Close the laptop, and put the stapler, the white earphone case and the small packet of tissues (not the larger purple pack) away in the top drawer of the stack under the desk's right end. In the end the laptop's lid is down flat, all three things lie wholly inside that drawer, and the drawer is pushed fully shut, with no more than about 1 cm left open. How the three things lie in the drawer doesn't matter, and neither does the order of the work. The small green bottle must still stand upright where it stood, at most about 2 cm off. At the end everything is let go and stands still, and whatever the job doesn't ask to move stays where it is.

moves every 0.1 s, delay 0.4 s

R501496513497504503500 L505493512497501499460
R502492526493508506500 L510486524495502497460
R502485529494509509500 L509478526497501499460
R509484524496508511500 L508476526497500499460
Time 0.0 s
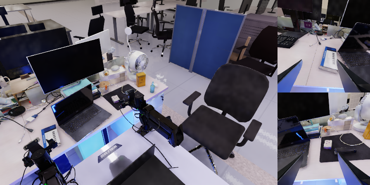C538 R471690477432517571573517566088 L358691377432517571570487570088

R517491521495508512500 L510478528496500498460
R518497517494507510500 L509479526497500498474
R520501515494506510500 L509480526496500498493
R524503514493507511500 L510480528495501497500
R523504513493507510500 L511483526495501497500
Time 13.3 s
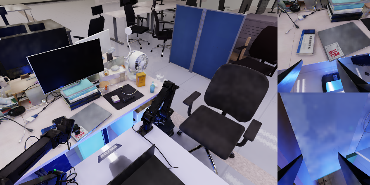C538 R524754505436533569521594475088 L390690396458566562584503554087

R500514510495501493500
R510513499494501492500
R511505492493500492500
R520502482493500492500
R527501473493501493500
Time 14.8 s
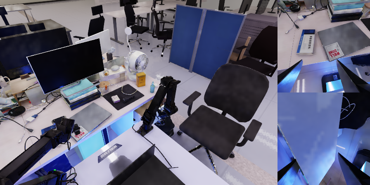C538 R538755489455574550547567443088 L390690396458566562584502554087

R526498475495500493500
R527498474495499493500
R525498477495499493500
R527498475495499493500
R528497475495499493500
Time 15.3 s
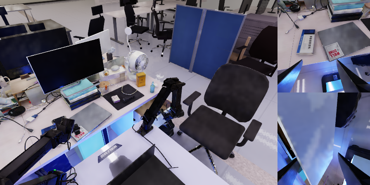C538 R548754478460580544551559438088 L390690396458566562584502554087

R527498476495500493500
R524497479495500493500
R521496484496499494500
R516497489497499495500
R507485498497500495500
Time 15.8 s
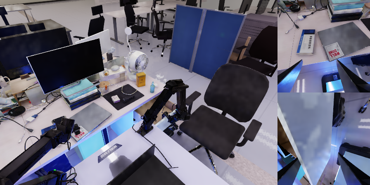C538 R557753467465586538555552434088 L390690396458566562584502554087

R501474506497501494500
R500479508499501496500
R501491507
R502497504
R503497505
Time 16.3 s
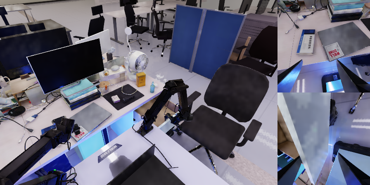C538 R562749461470591530560542432088 L390690396458566562584502554087

R504498505
R504498505503501499500
R503498505
R503498504
R502498503
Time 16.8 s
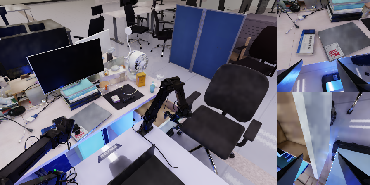C538 R561746461471592528561540431088 L390690396458566562584502554087

R501499502
hold
hold
hold
R498481514499498498500
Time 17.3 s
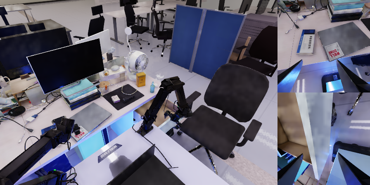C538 R562746463472591530560541432088 L390690396458566562584502554087

R497462529499495496500
R498454538499493495500
R499457539498494496500
R502460539497495496500
R505461540497494495500
R506462540497494495500
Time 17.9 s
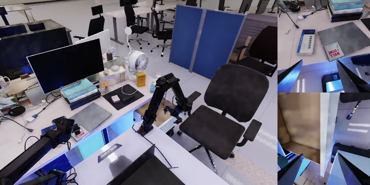C538 R563736471475592530566538436088 L390690396458566562584502554087

R507461541497494495500
R507463540496495495500
R507464540496494494500
R507464540496494494500
R508464540497494494500
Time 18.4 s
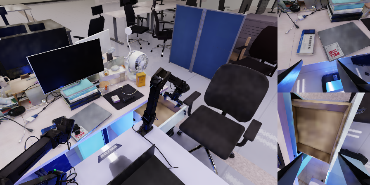C538 R565716493480594527577532444088 L390690396458566562584502554087

R507465539497494494500
R506466539496494494500
R499478535496495495490
R492489530496495495490
R493496520496496496495
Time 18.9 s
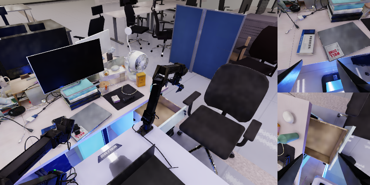C538 R569696516487596524585523453088 L390690396458566562584502554087

R489504520497497496500
R485510522498497495500
R484512523498497495500
R482512526500496495500
R483513526500497495500
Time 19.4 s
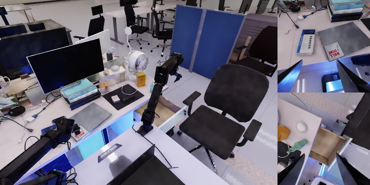C538 R567688532492597521591516461079 L390690396458566562584502554087

R484514526500497494500
R482515527500497494500
R482514527500497494500
R484513525500497494500
R491508515500498495500
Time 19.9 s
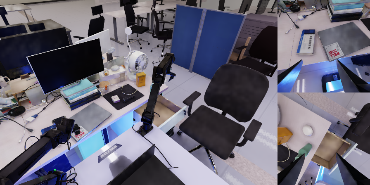C538 R557694544495598518594511468079 L390690396458566562584502554087

R494507511499499496500
R496506513500499496500
R493508511499499496500
R493506508499499497500
R496504507500499497500
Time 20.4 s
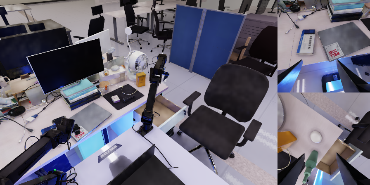C538 R548700554499598518596506474079 L390690396458566562584502554087

R499504506500500497500
R499504506499500497500
R498504505499500497500
R498504502498500497500
R499503504
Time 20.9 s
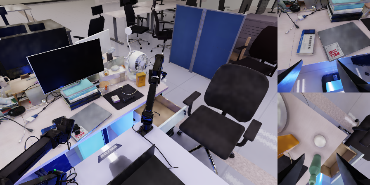C538 R544702559501598518597504476079 L390690396458566562584502554087

R501502503
R502501501
R504500500
R504500500
R504501501
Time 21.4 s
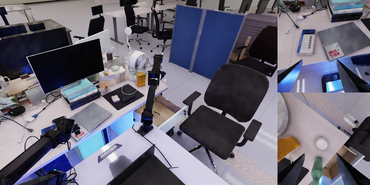C538 R542704562502598518597502477079 L390690396458566562584502554087

R504501501
R503500501
hold
hold
hold
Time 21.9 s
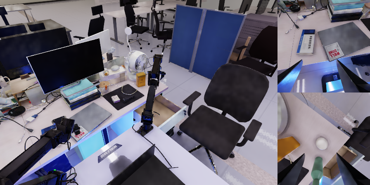C538 R542704562503598518597501477079 L390690396458566562584502554087

hold
R500515502500496500500
R500530502499493500500
R499528501499493500500
R500520508504495500500
R500520510505496500500
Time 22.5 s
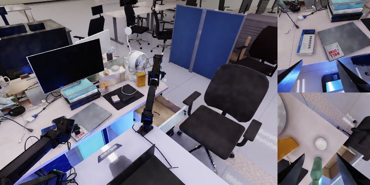C538 R542704562504598518597500477079 L390690396458566562584502554087

R499518506503497501500
R499513504
R499509505
R499505503
R499500502
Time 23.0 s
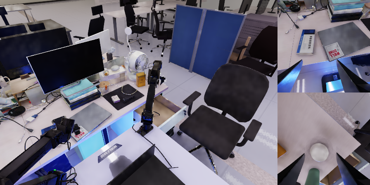C538 R543720562503599515599499483079 L390690396458566562584502554087

R499500501500499500460
R499500500500499500460
R499500499500499500464
R499500499500499500479
R499500499500500500479
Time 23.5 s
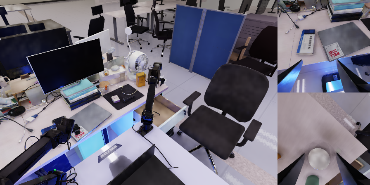C538 R543723563502599516599500484071 L390690396458566562584502554087

R499500499499500500479
R499491499
R499482499
R501465489
R502454478
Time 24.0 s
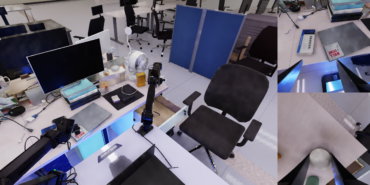C538 R542723563502599517599500484050 L390690396458566562584502554087

R503465483
R503481495
R502498499
hold
hold
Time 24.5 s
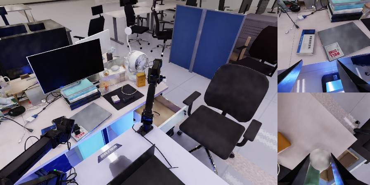C538 R542712558502599515599500485050 L390690396458566562584502554087

hold
R511483488501504500490
R522466475501509500490
R524462469501510500490
R519469469502509500490
R511481471500507500490
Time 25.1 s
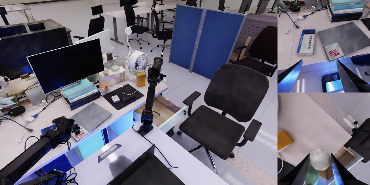C538 R543709557502599515599500484050 L390690396458566562584502554087

R509485471501507500490
R510486468502508500490
R510488473502508499490
R504497474502508499490
R498507471502509499490
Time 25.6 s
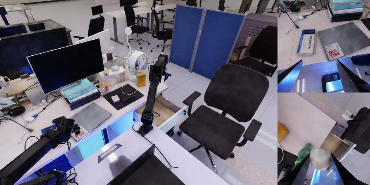C538 R551697542504599514596500472050 L390690396458566562584502554087

R498506478502507499490
R496509484503507499490
R491517483503507499490
R489520481502508499490
R489520483502508499490
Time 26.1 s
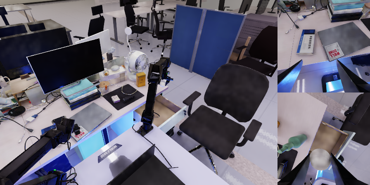C538 R552696526506599513592500461050 L390690396458566562584502554087

R489521482502508499490
R488521482502508499490
R488521482502508498490
R488522482503508498490
R489522482503508499490
